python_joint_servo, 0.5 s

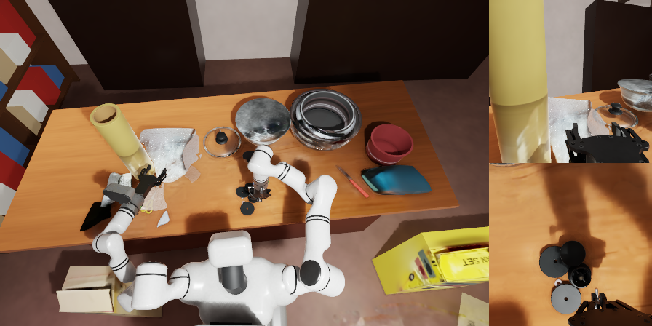R joints 81 87 -109 -75 -102 -113 244, 341 -91 58, 0 0 -100, 1 -100 0, 8. L joints -2 -108 44 121 108 75 -152, 432 318 167, 93 -27 -25, -27 -96 2, 62. Camera -109 -41 1102, 51 1 -86, -3 -100 -2
right.servo_j([1.413, 1.517, -1.900, -1.312, -1.776, -1.976, 4.258])
right.gripper.move(0.008)
left.servo_j([-0.029, -1.892, 0.761, 2.113, 1.879, 1.305, -2.647])
left.gripper.move(0.062)

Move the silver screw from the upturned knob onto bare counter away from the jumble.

right.servo_j([1.020, 1.180, -1.841, -1.656, -1.623, -1.953, 4.137])
right.gripper.move(0.000)
